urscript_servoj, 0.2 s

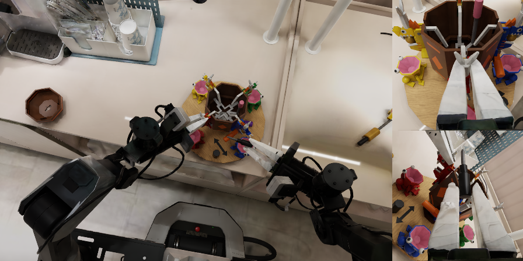R joints 20 106 -32 -64 43 -56, 349 -76 234, 45 88 -14, 68 -23 70, 12. L joints -28 116 -45 -56 -18 6, 412 53 185, 65 -69 -31, -73 -69 0, 10. Camera 164 24 935, 27 5 -96, 17 -99 0
servoj([0.3506, 1.8458, -0.5618, -1.1169, 0.7510, -0.9699]) # right
rq_move(223) # right
servoj([-0.4895, 2.0163, -0.7886, -0.9731, -0.3105, 0.1012]) # left
rq_move(229) # left

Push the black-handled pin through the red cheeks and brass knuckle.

servoj([0.5378, 1.8796, -0.5664, -1.0820, 0.3562, -0.9393]) # right
rq_move(255) # right
rq_move(255) # left
